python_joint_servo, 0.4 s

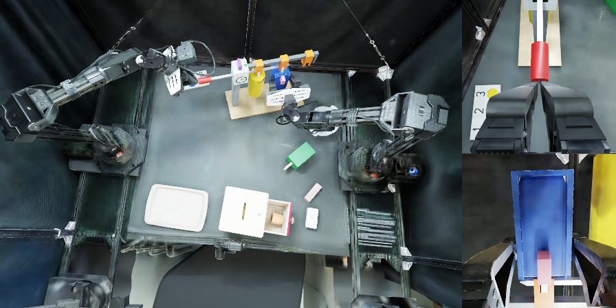R joints -15 4 38 -92 55 -52, 272 -118 179, 90 24 -38, -26 97 -1, 54. L joints 43 -24 33 -23 45 38, 198 173 241, 18 -62 -76, -96 -28 0, 0. Camera -275 21 1054, 27 2 -96, 7 -100 0
right.servo_j([-0.259, 0.064, 0.661, -1.613, 0.960, -0.904])
right.gripper.move(0.054)
left.servo_j([0.758, -0.418, 0.576, -0.409, 0.782, 0.658])
left.gripper.move(0.000)

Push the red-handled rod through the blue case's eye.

right.gripper.move(0.013)
left.servo_j([0.732, -0.379, 0.551, -0.389, 0.762, 0.625])
